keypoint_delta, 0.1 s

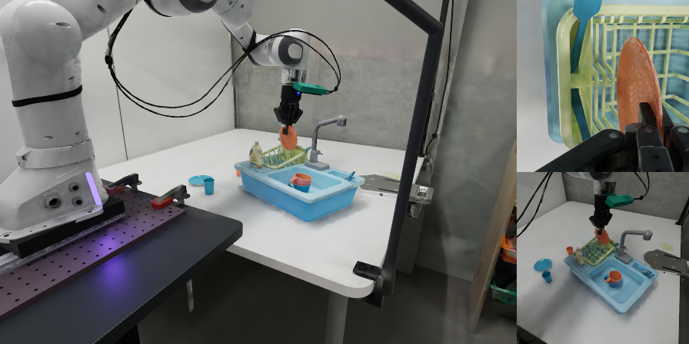R 103 245 1129, -11 99 -9, -78 -14 -61, 5. Camera 454, 0 34 94, 100 0 0

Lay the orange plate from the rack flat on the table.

R499501497495500496503501503
